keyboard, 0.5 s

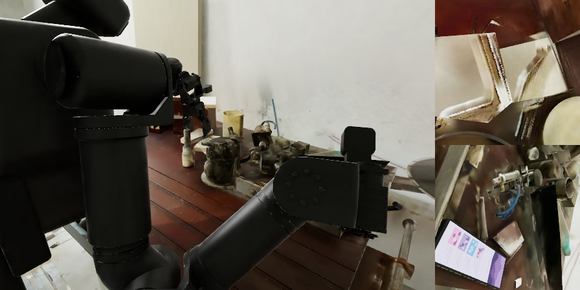R 272 357 489, 26 58 77, 95 -1 -31, 95. L -87 412 1071, 11 98 17, 84 0 -55, 72. Camera 478, 0 39 92, 100 0 0

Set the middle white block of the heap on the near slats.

L> a2 f3 s1 x17
